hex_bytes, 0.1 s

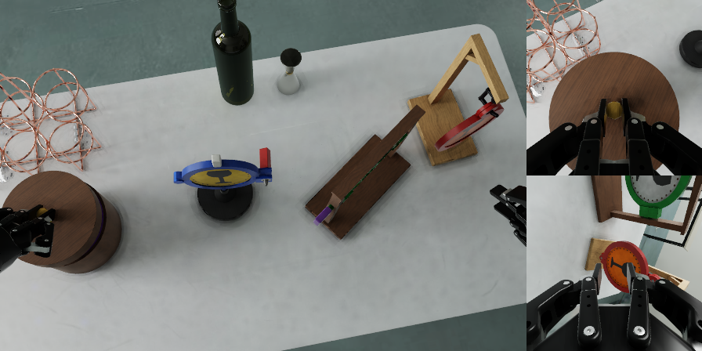R 388 823 213, -34 64 68, -41 -76 51, 35. L -359 830 190, 21 79 57, 94 0 -34, 20. Camera 1011, 0 96 30, 100 0 0

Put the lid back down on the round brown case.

80080080080080080096C7FB7F6814800800800FFF
